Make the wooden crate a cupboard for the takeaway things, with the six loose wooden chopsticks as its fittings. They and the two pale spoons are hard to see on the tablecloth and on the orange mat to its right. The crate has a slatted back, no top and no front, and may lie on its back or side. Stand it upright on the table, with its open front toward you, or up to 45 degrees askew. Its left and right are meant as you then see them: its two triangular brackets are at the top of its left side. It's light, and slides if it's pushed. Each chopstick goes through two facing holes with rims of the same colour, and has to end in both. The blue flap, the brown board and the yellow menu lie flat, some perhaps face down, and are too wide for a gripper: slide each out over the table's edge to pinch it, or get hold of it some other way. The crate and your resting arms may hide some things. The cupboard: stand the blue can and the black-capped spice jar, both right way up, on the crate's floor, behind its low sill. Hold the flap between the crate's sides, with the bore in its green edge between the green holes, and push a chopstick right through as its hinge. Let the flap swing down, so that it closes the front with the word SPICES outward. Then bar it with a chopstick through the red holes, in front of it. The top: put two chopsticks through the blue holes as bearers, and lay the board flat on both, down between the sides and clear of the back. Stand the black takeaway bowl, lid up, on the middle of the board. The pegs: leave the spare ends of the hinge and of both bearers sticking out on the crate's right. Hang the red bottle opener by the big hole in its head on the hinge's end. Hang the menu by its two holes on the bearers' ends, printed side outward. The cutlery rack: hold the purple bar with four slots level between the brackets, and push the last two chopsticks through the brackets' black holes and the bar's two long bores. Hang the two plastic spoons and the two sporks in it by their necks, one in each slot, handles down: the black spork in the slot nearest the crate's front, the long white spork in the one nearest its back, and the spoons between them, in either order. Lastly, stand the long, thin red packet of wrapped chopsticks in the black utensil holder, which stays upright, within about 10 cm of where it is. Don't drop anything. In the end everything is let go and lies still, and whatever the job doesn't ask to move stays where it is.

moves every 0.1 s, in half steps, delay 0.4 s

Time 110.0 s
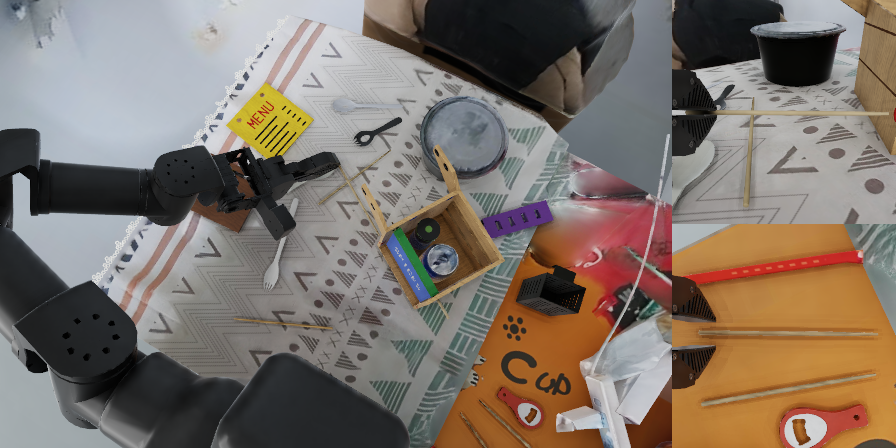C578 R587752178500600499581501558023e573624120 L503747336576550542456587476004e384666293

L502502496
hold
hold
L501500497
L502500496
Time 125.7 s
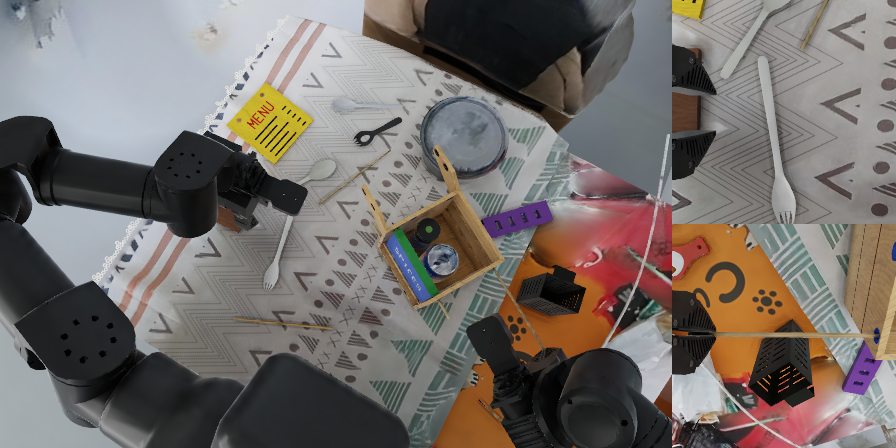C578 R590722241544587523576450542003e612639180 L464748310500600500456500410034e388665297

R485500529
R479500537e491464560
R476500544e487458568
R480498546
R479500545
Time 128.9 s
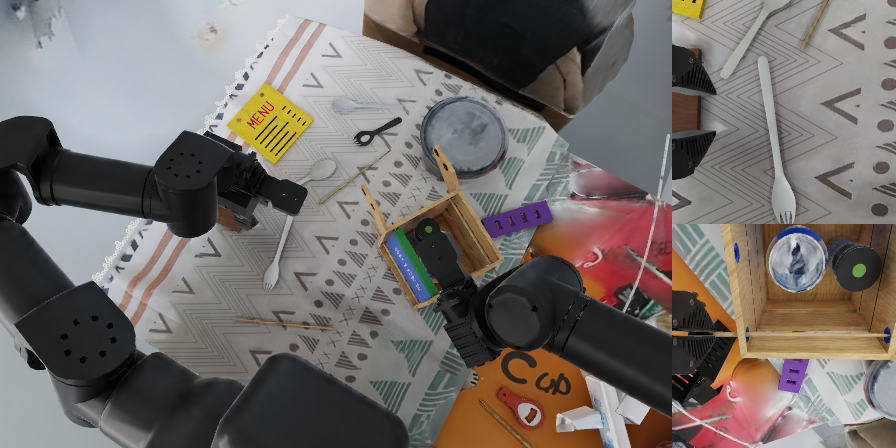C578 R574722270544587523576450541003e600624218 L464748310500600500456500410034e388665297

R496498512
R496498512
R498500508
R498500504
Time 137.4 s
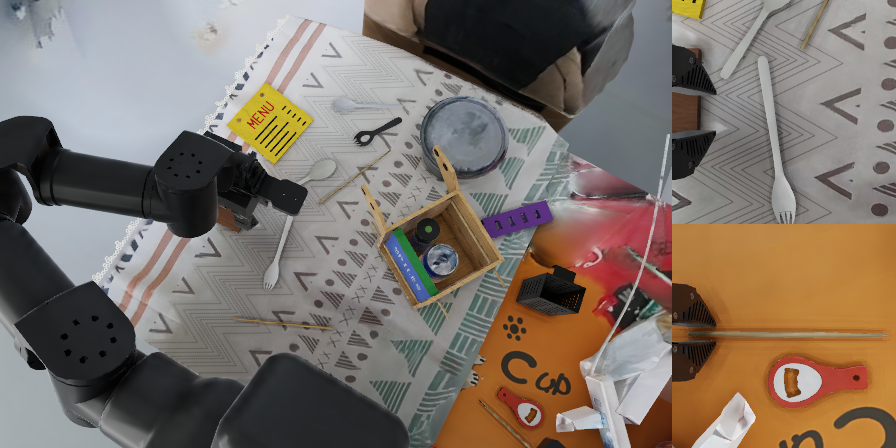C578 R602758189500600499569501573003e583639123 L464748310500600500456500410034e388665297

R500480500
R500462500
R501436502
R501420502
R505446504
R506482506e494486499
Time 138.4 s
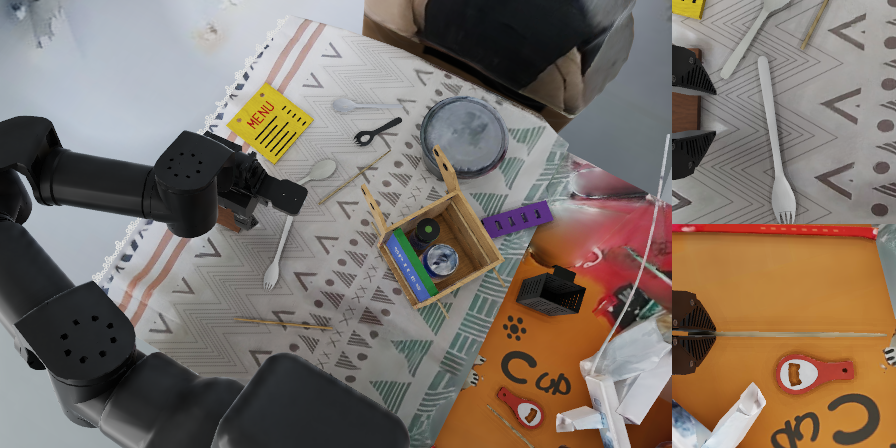C578 R602744189500600499569501572003e576634118 L464748310500600500456500410034e388665297

hold
R490494511502500503497
R483486518503502505497
R468468540507508507497
R455454555509512511497
R461446583508512509497
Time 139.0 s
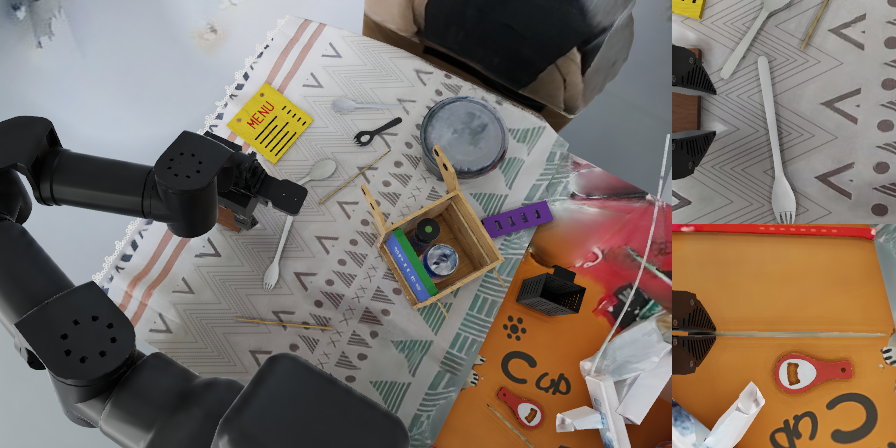C578 R601744189499600499569502572003e576634119 L464748310500600500456500410034e388665297

R475446602506510506497
R499454620501506502497e618542597
R519462626496506498497e629532636
R501490597502510484497
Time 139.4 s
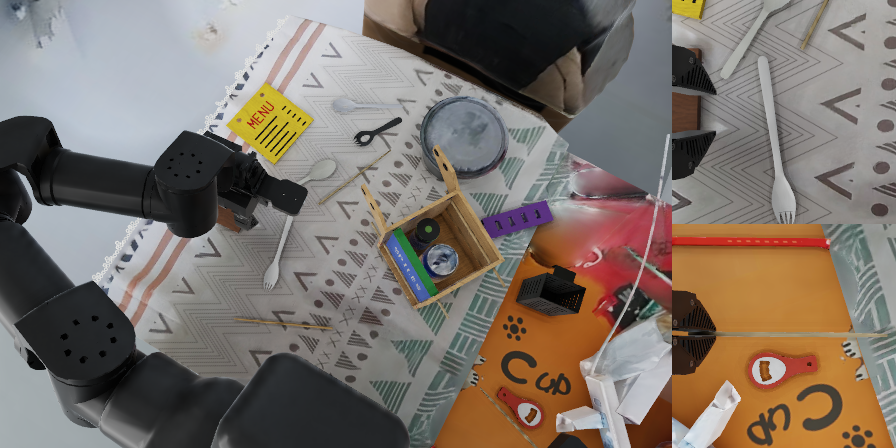C578 R593736198491600503575505566003e581638123 L464748310500600500456500410034e388665297

R471514562508516476497
R440510515509516470497
R438492500514518460497e543494596
R439450494513516458497e540488598
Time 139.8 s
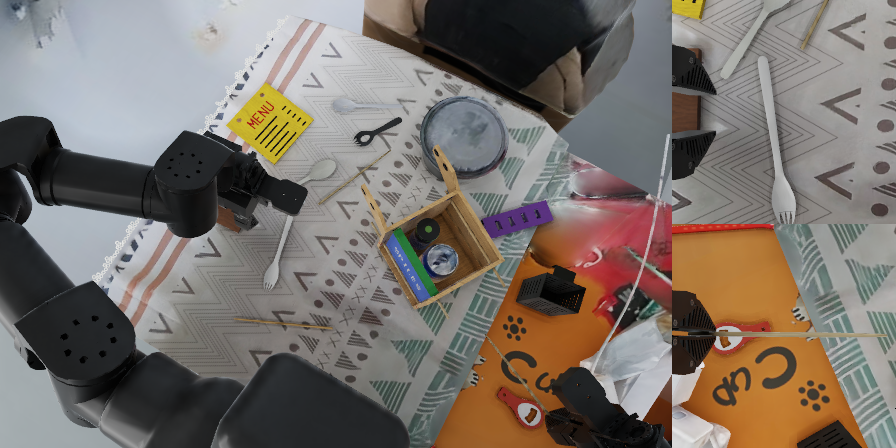C578 R594731220494600504581503559003e599645139 L464748310500600500456500410034e388665297

R435410492511514455497e539486604
R440402503508512461497e537486612
R446402516504510466497e536484618
R458412523501508473497e531484614
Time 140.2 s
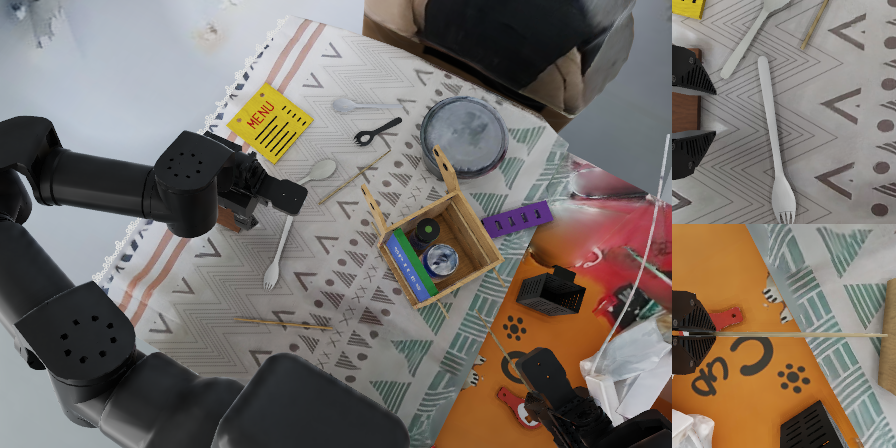C578 R586735223504599509585491552003e606647152 L464748310500600500456500410034e388665297

R470426527499506477497e525482605
R484446523498504482497e517484582
R494470516496502491497e509486551
R498492508
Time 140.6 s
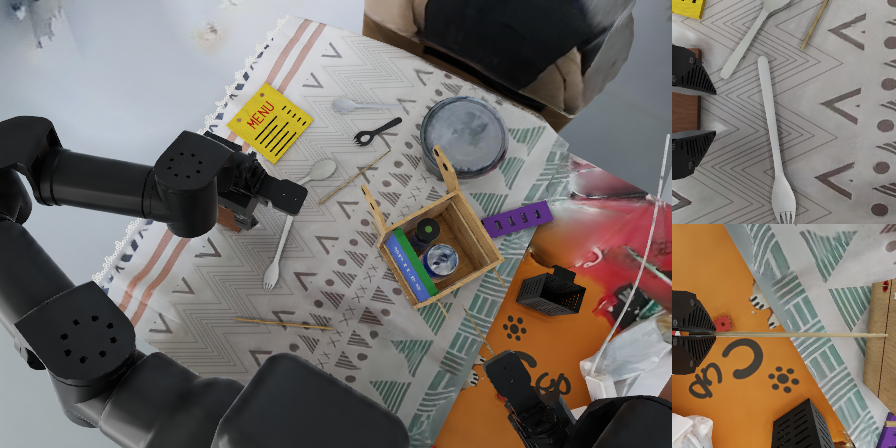C578 R578729225515598514585480549003e609646162 L464748310500600500456500410034e388665297

R502500503
hold
hold
R496498505
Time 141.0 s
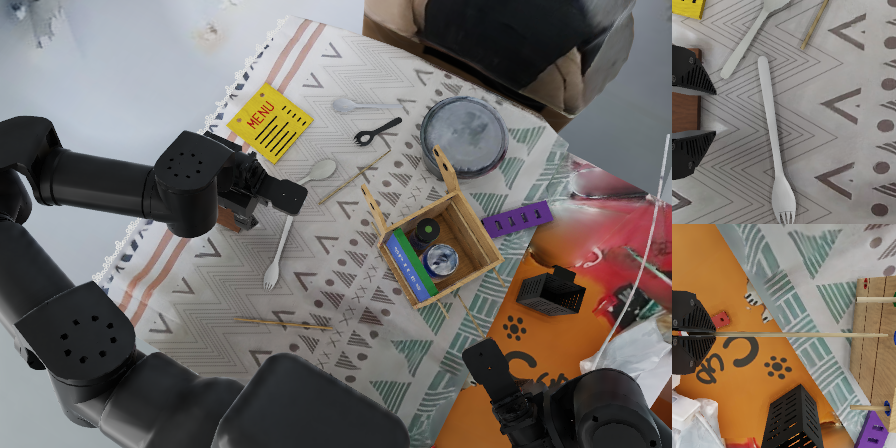C578 R576722228522597512584475547003e612644172 L464748310500600500456500410034e388665297

R491496508
R494496509
R499498503
hold
hold
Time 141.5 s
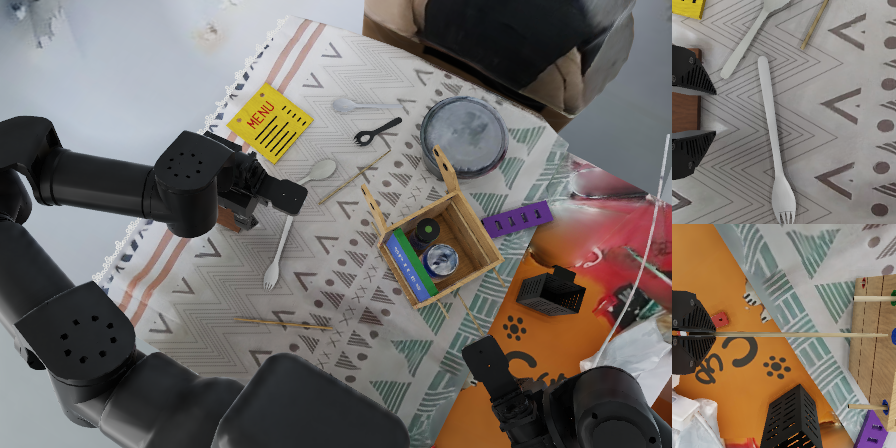C578 R575722229522597512585475547003e612643173 L464748310500600500456500410034e388665297

hold
R499498503
R499498506501502497497
R498498508
R495500508
R497500509
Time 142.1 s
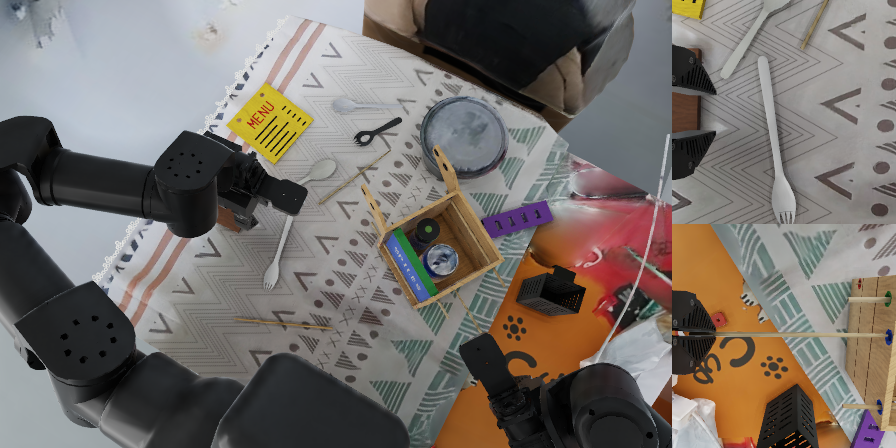C578 R575721229522597512585475547003e612643175 L464748310500600500456500410034e388665297

R497500509e500480514
R499500506e499480510
R502498503
hold
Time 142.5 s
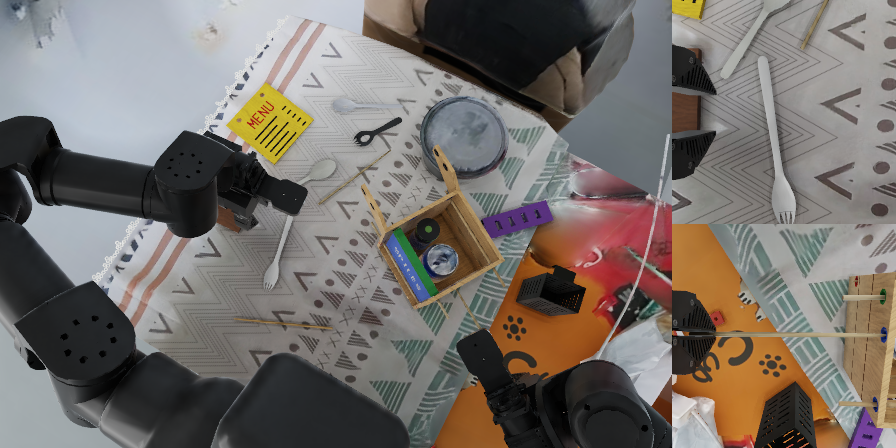C578 R574721231523597512585474546003e612642177 L464748310500600500456500410034e388665297

hold
hold
R497500507
R497500509
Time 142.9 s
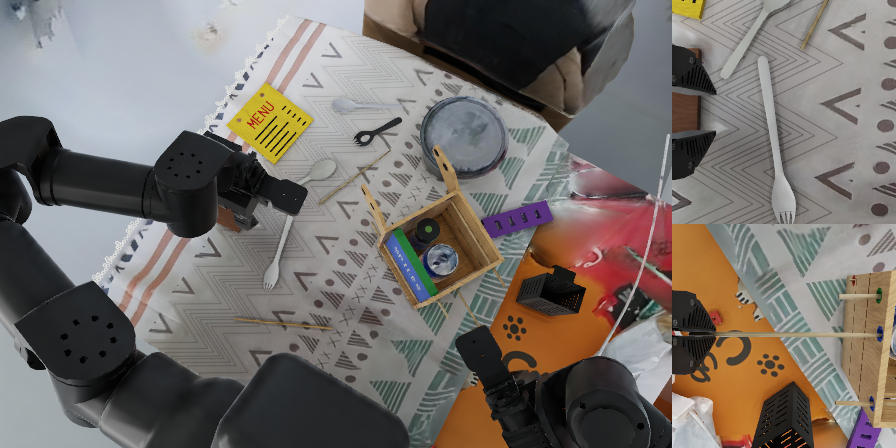C578 R574721231523597512585474546003e612640178 L464748310500600500456500410034e388665297

R490500518
R486500526
R481500534
R479500537e493472555
R477500539e491470556
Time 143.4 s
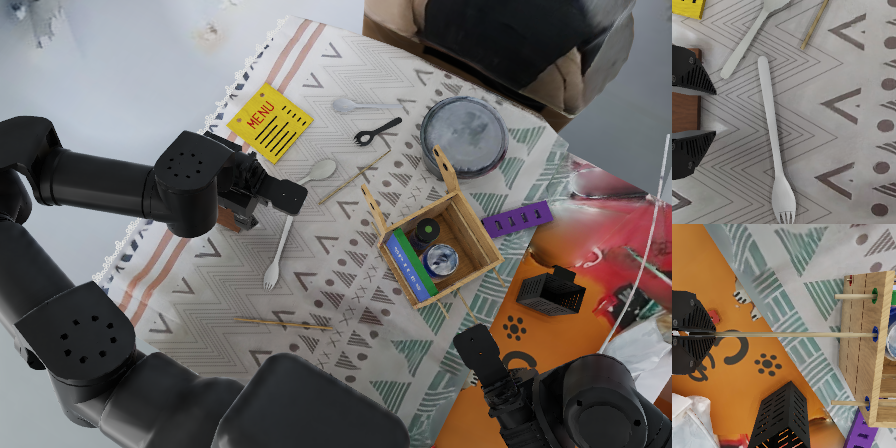C578 R573721233523596512585474546003e612639182 L464748310500600500456500410034e388665297

R483498540
R480500539
R478502540
R477502539
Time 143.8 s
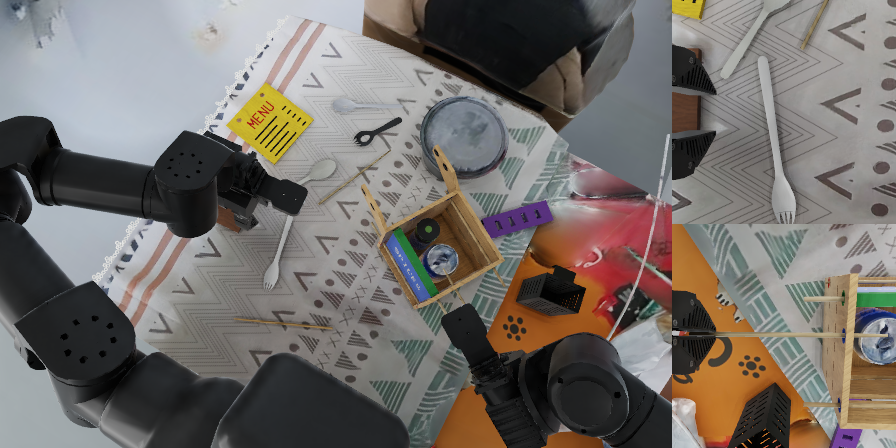C578 R569721241523597512585474546003e611636191 L464748310500600500456500410034e388665297

R477500539
R477500539498498501497
R476502540
R478502536
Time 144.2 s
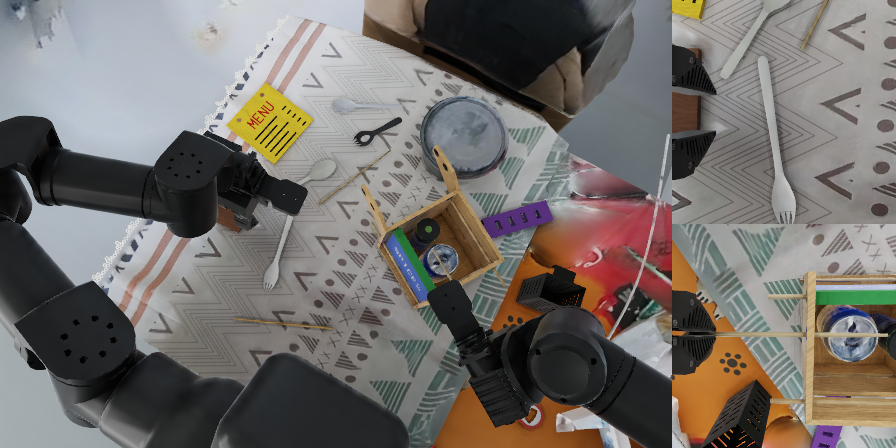C578 R565721249524596512585473546003e609632202 L464748310500600500456500410034e388665297

R480502532
R487500520
R492500513
R494500506
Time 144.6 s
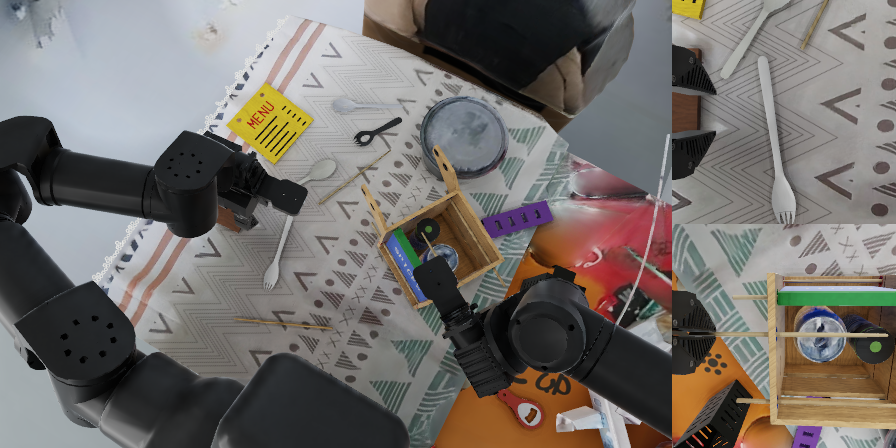C578 R561721256523596512584474547003e606631210 L464748310500600500456500410034e388665297

R497500502
hold
hold
R497502502499502503497
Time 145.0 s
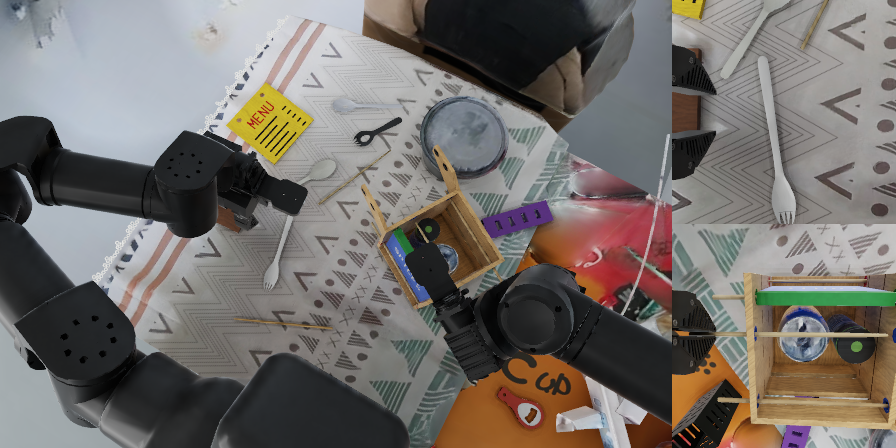C578 R559721259524596512584474547003e604631214 L464748310500600500456500410034e388665297

R493502504
R494502506
R493502507
R494500509
R494500509
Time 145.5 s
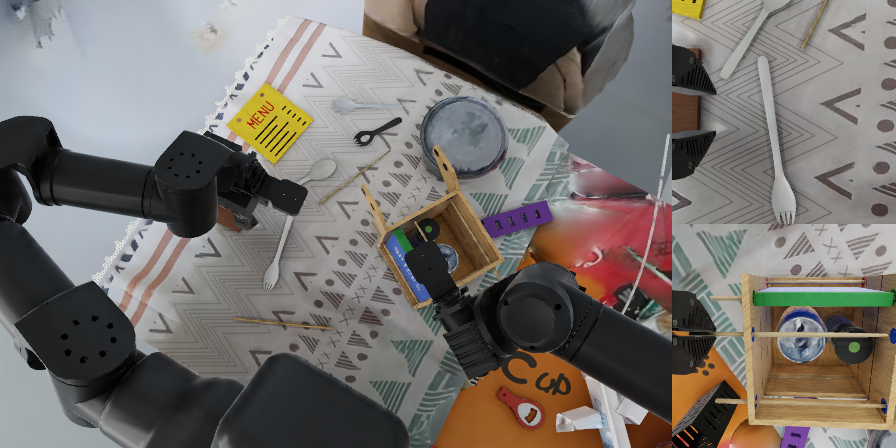C578 R559722260523597512585475547003e604631215 L464748310500600500456500410034e388665297

R494500509
R492502510
R492502510
R492500510
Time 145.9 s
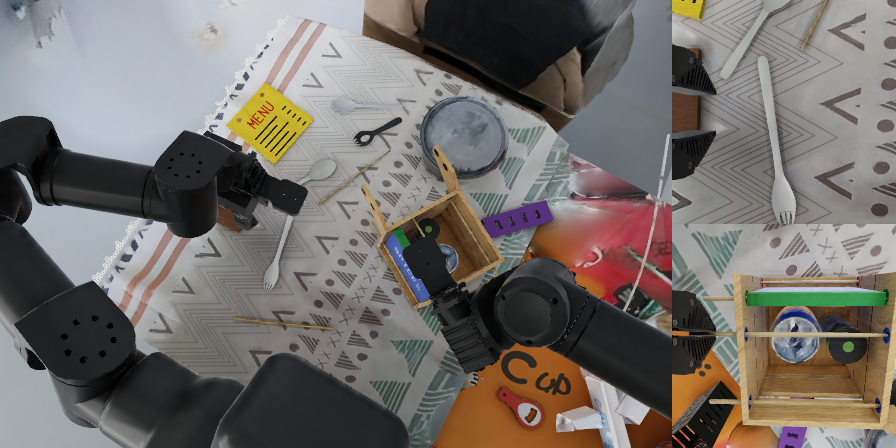C578 R558722261523597512585475547003e603631216 L464748310500600500456500410034e388665297

R494500506
hold
hold
hold
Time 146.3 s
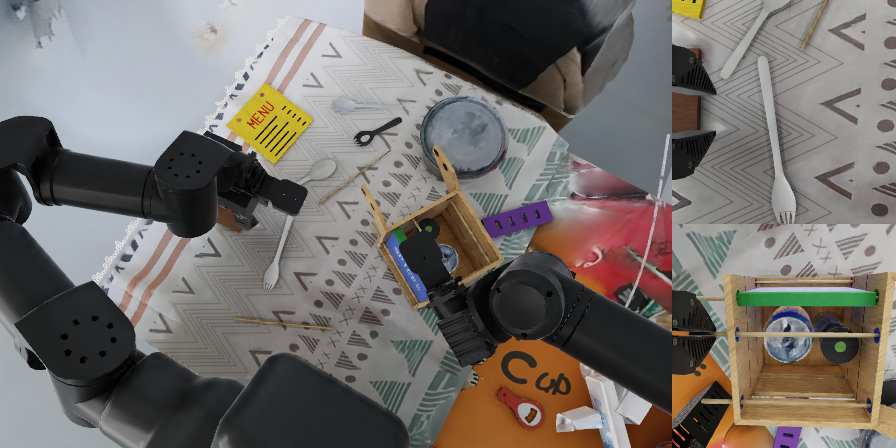C578 R557722263523597512585475547003e602630218 L464748310500600500456500410034e388665297

R500500500501500502514
R500500500501500502505
R500500500500500500513
R499500498500500500510
R501500497500500500510
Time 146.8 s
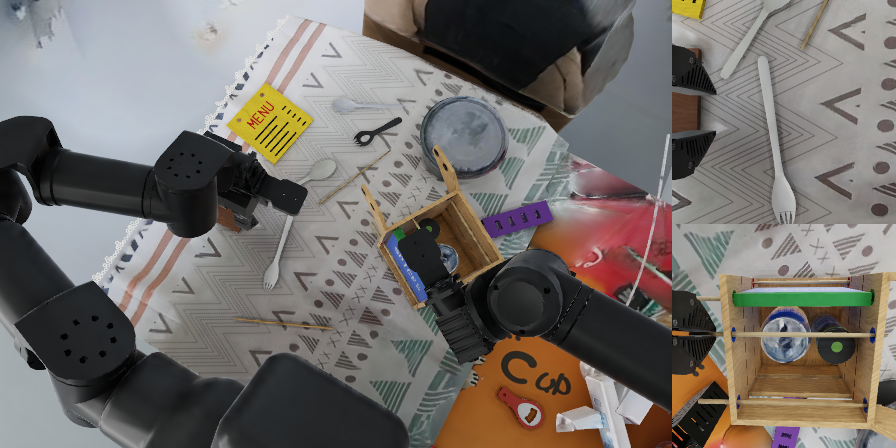C578 R556722264522597512585475547005e601630218 L464748310500600500456500410034e388665297

R502500499500500500505
R500484493
R499466484
R506460480
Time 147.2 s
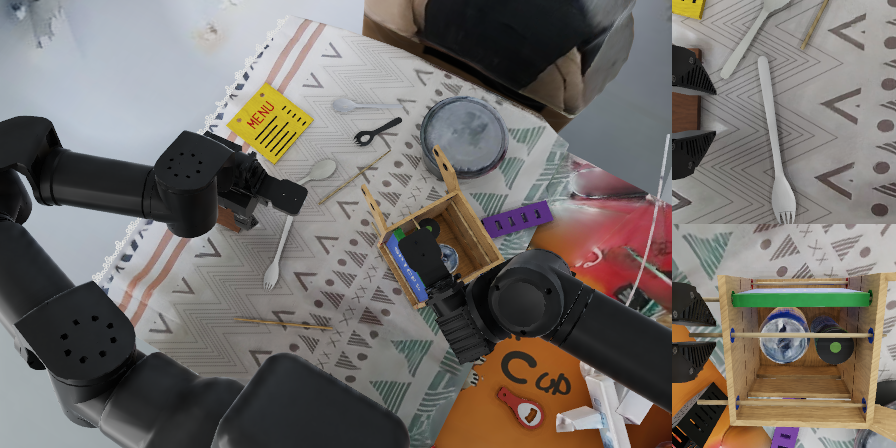C578 R556722264522597512585475546017e602630218 L464748310500600500456500410034e388665297

R511464476
R509476480
R507484488e500476486
R504492495e496480493
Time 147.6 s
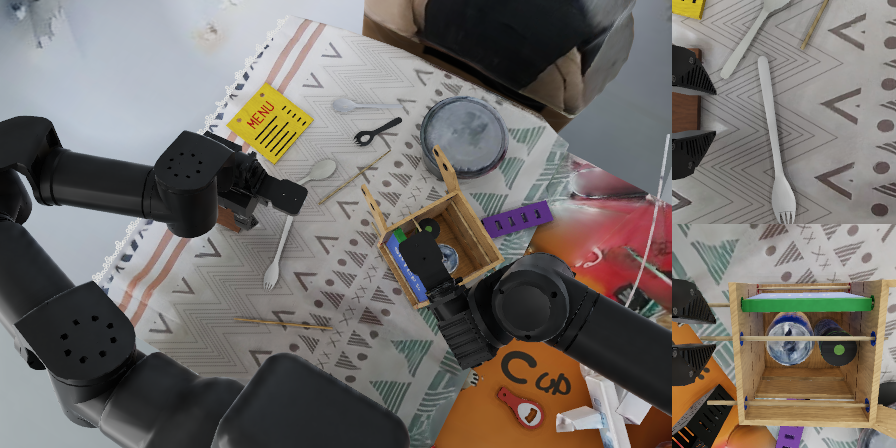C578 R556717261521597511585476546019e602628216 L464748310500600500456500410034e388665297

R504496500
hold
hold
hold
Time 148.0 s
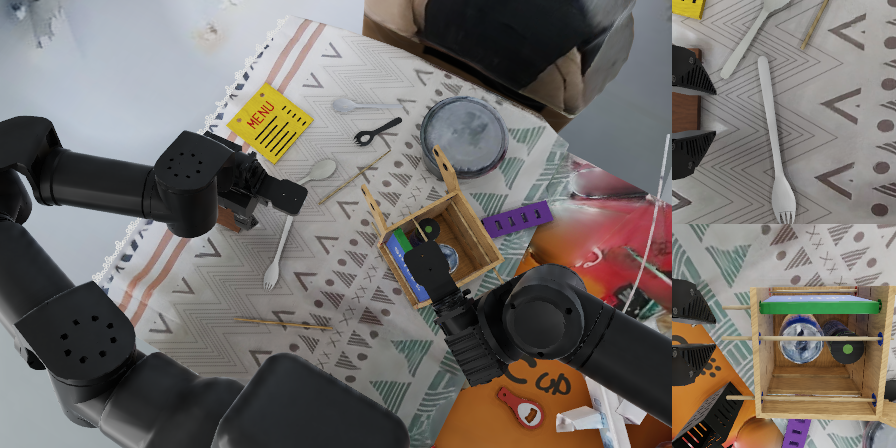C578 R557714258521597512585476546019e603625212 L464748310500600500456500410034e388665297

hold
L501508502
L501516502
L498536501
L496550500
L494548499
L496540498
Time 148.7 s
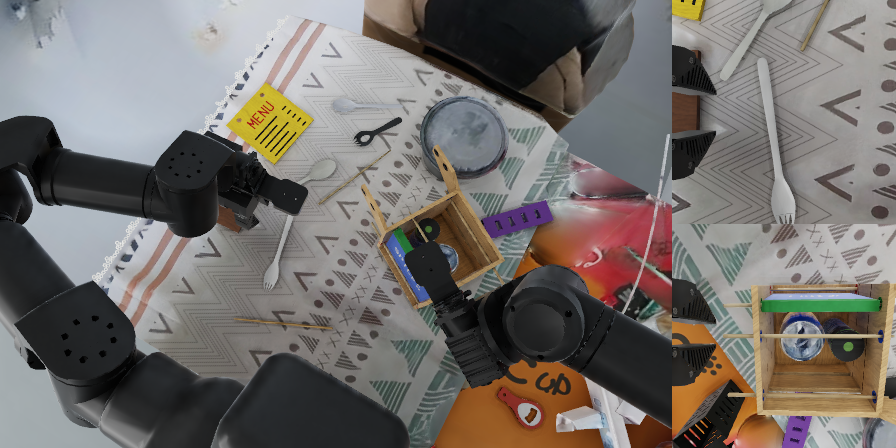C578 R557714258522597512585475546019e603624212 L464749311501600501456501410034e389666297

L486524500498502501500
L475512502
L459504510499508503500
L449502509498514501500
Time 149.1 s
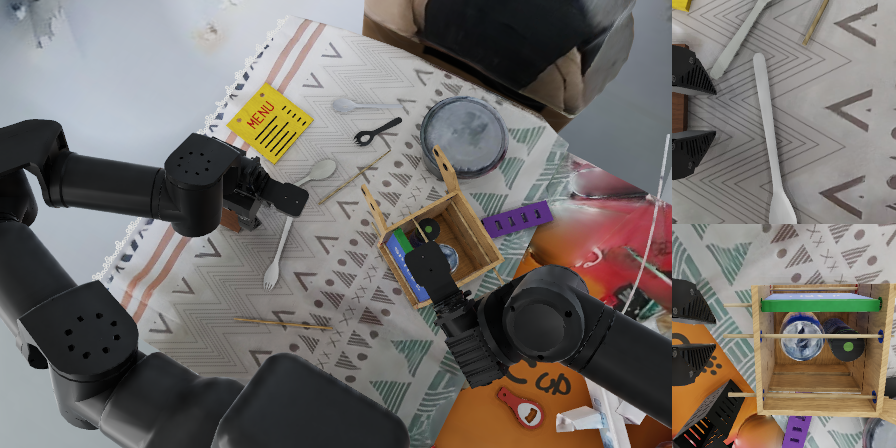C578 R557714258522597512585475546019e603624212 L464757312501600501456501410034e388667297

L441502512501514502500
L442502516501514502500
L444504513498516501500
L442504516499514503500
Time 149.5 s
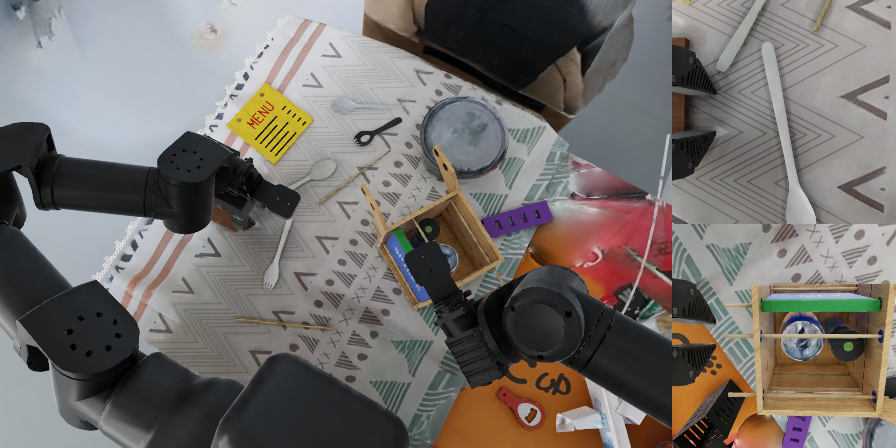C578 R557714258522597512585475546019e603624212 L458758312501600500450500413034e384665294

L444502517501514502500
L447502518501514502500
L458502516501510502500
L470502510498506501500
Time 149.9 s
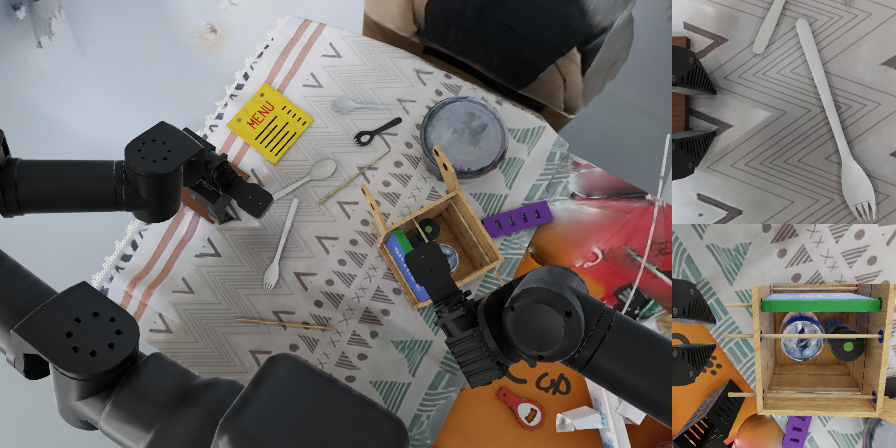C578 R557714258522597512585475546019e603624212 L448759316501600500440501420034e377658288

L485502503
L494500499
L503482493
L508464490
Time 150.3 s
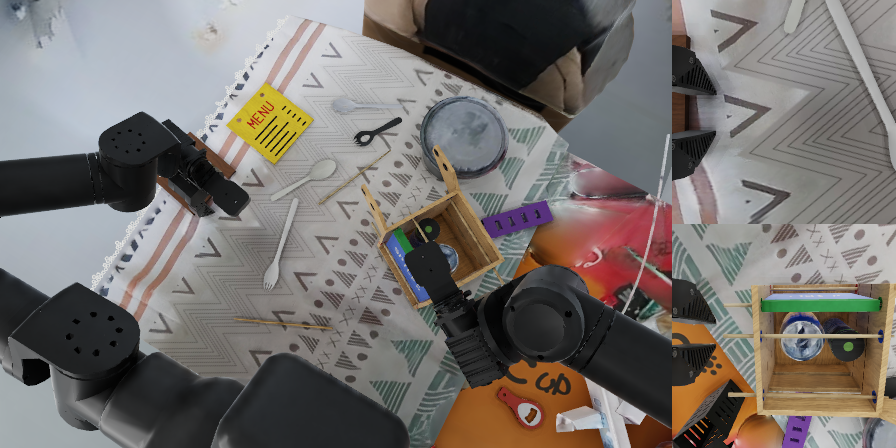C578 R557714258522597512585475546019e603624212 L440759318501600500433501425034e374655284

L508448497
L503442501
L500456504
L502472503
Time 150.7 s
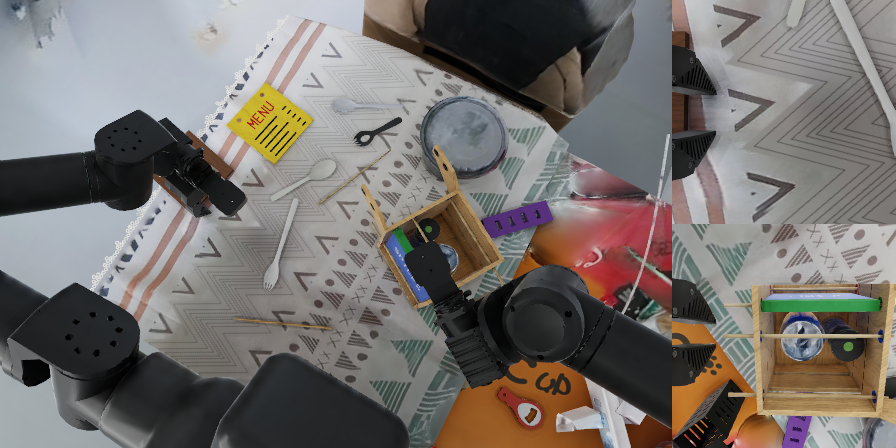C578 R557714258522597512585475546019e603624212 L440756317500600499434499425034e373654283

L502486499
L500494500
hold
hold
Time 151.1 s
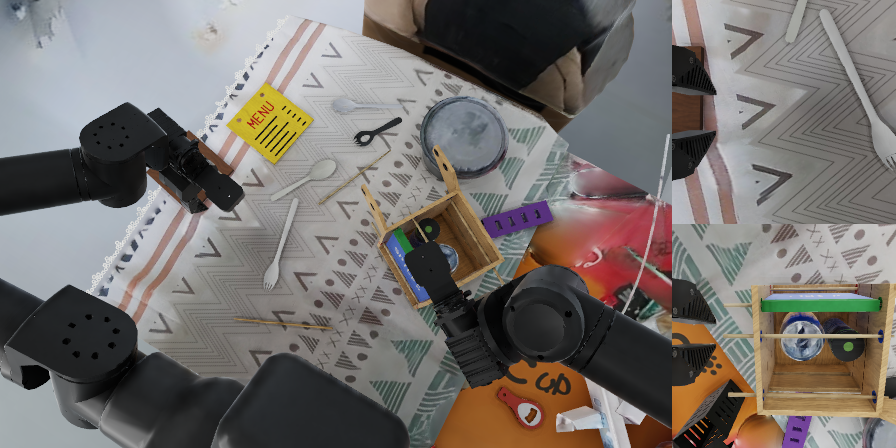C578 R557714258522597512585475546019e603624212 L441747317500600500434500425034e372651281

R499496503498492501500 L488498500498496497500
R497492507498486501500 L476500499496492491500
R489482517497470502500 L444502505489480479500
R484476523493456504500 L418504503483472470500
R479470530493444507500 L389504512480462465500
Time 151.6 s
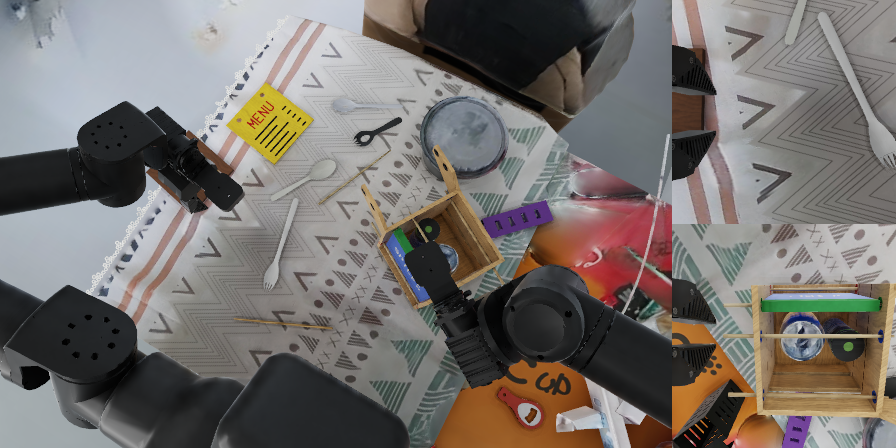C578 R557714257521597511584476548019e602624213 L441746317501600499434500425034e370649279

R476468532493436507500 L380504506476460459500
R477470527493434507505 L369506511476456459500
R481470522494436506505 L368510509476456459500
R495474508493422504506e527458413 L378514507472458461500e514542543
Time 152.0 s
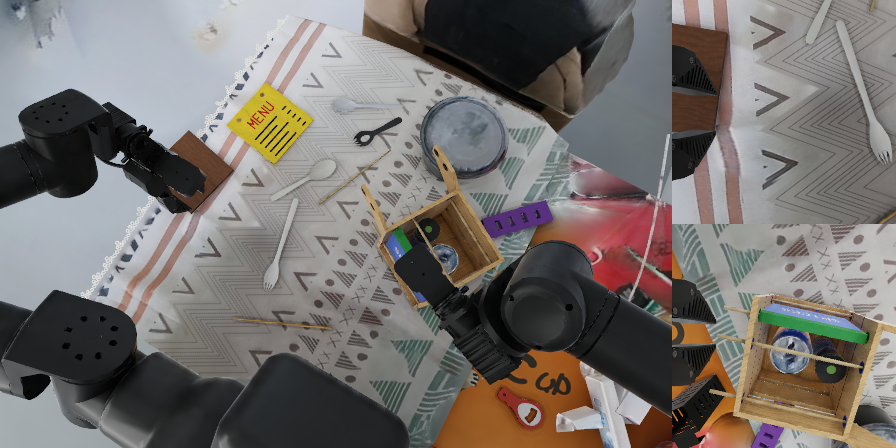C578 R555709261515598513566480573019e601624216 L428746316525596489448504415034e366644270

R502468503495406503500e536454372 L392518503470462465500e527562564
R503466493493416500500e532458384 L426522496481478486500
R514470467491398494500e538474356 L446526490482482490500
R517474453491414489500e530484381 L474508500485484484500
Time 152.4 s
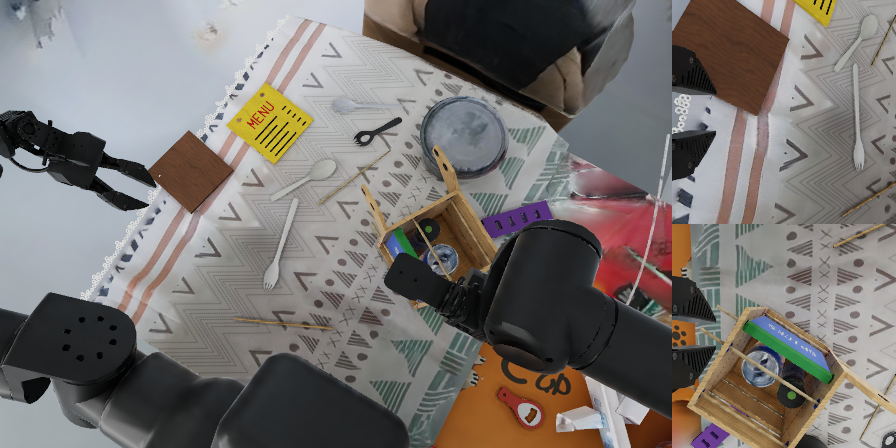C578 R551708266507599513543485589024e601625215 L406745319560578486477500403034e365646268

R533488433490406485500e534510366 L466520488480484487500
R531496442491432487500e524514401 L468512495482482488500
R543514441495436489500e525540395 L472524490471478481500
R538522452498438497500 L480522494461470473500
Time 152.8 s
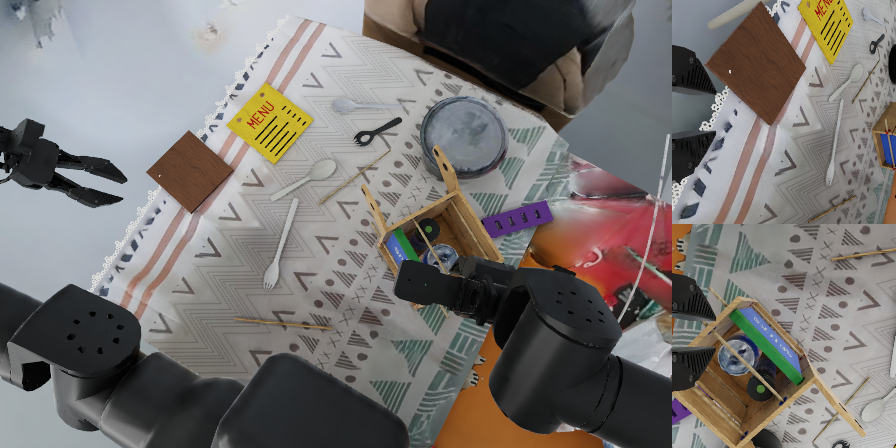C578 R550705269497599516515485598026e605622202 L397747320574566486491489401034e370657277

R537526454498440501500 L492528491452464467500e529592493
R539524461501438502500 L501528490448458467500e508576468
R525516476499466503500 L498518497468472476500e497550462
R524516478499468503500 L498510504469472475500e492544455
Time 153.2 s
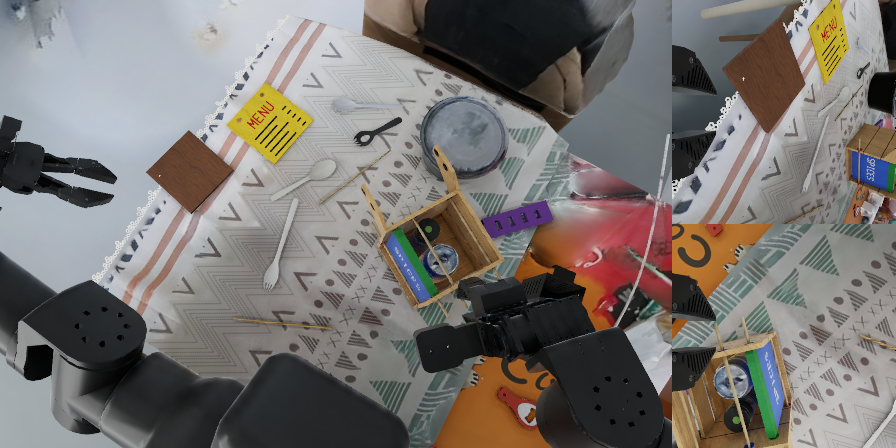C578 R555706259497599512463488592026e610627183 L393747322585552491505475403034e375668281

R527520468501446502500 L499508510461462466500
R539530461498438501505 L502510511452452459500e497550444
R539532461500438500505e503520505 L503512505452454459500e501548450
R536536460499438498505e504518517 L503506515454448458500e498532456
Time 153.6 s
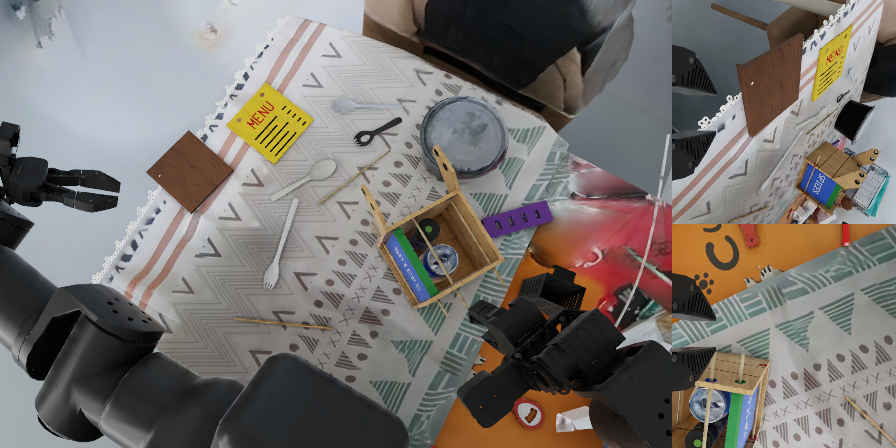C578 R560709253493599511432487572026e611635172 L394752320593537495516450415034e377680277

R532538460499436498500 L505504511457452463500
R530544462500436496500 L512508504458460468500
R532546460500436496500 L517510496456462469500
R529550457500436496500 L518510495457464471505
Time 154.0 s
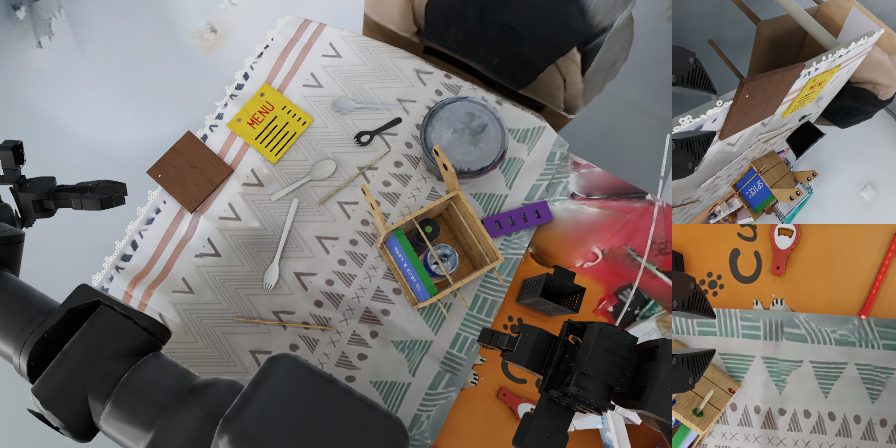C578 R568716244489599507406488533030e611638172 L396754322597513519522421443034e376686270

R528554458500436493500 L517510494459466470505
R524558456500436493505 L516508495466470474500e481482474
R522558457500434493505 L513508494471476478500e484484475
R520560454500432493505 L506500498481482486500
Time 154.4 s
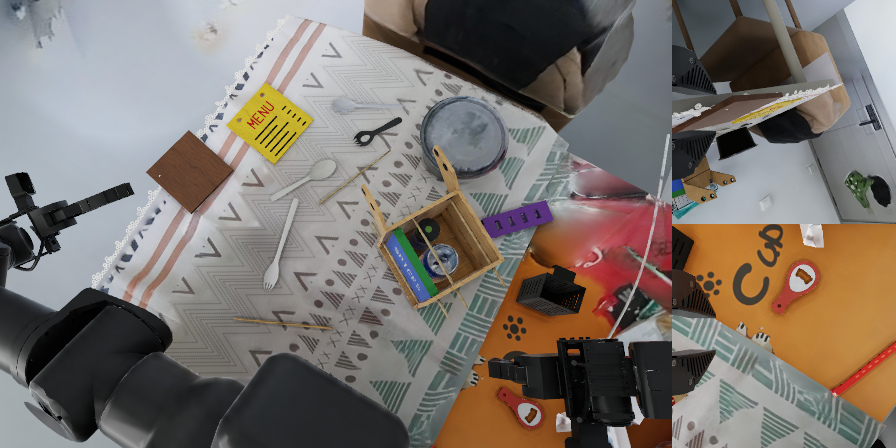C578 R575725235491600502402491485031e612640176 L398756324589502546514404476035e372684264

R522566450500426493500 L505502497487490492500
R521570451500432493500e488524427 L503502498495496496500
R513574454500434496500e486526423
R498568461499446498500e489524443
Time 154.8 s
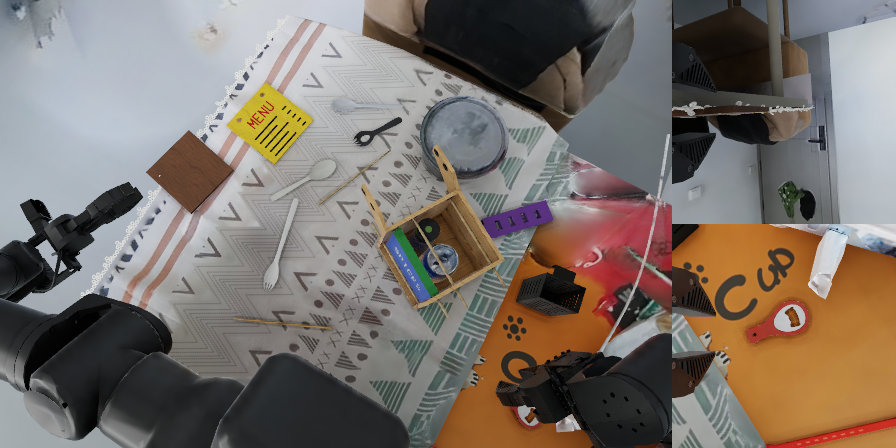C578 R580736228496600500415497447035e612645175 L400757324579500562502400497039e369680261

R488560467497458499500e493520464
R482546469497472502500e495514482
R483532473495490503500
R496510493
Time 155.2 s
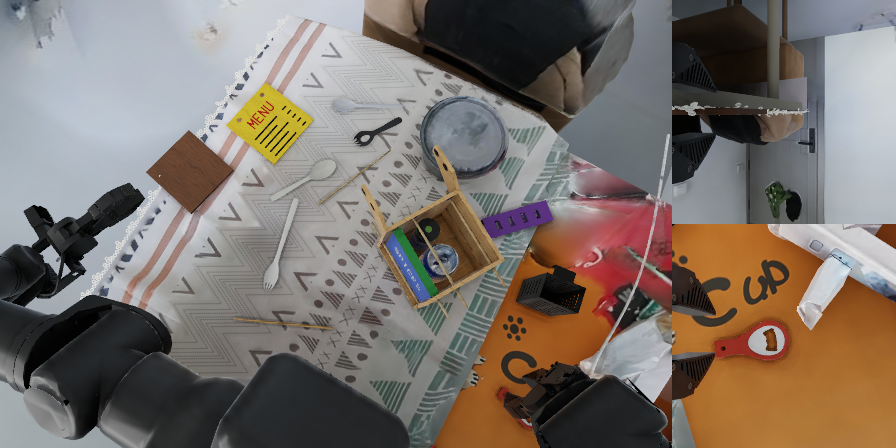C578 R585746225501600501429501429036e611648169 L401757324578500563500400500039e369679261

hold
hold
hold
hold
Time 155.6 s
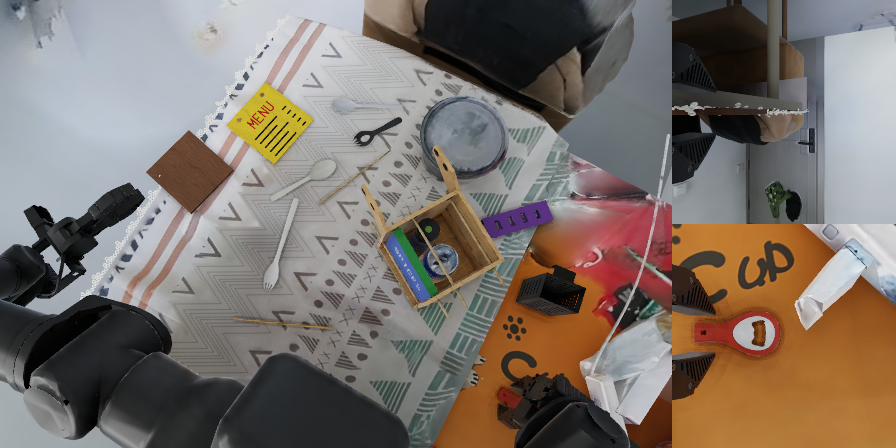C578 R583753221500600499439499421036e611650166 L401757324578500563500400500039e369679261

L503500501
L508498502
L519498507
L524498511
L530498516
L534498519
L532496524
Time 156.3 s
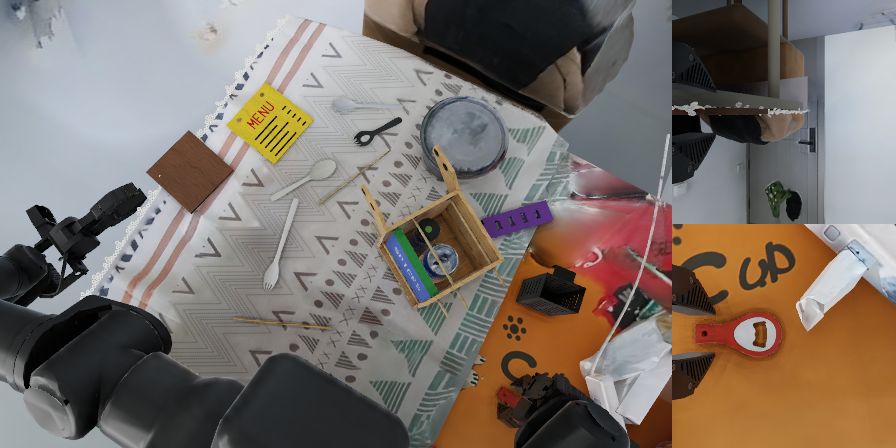C578 R583753221500600499439499421036e611650167 L403757325578500563500400499039e369679261

L531496525
L520496520
L514496515
L505498508500500500460
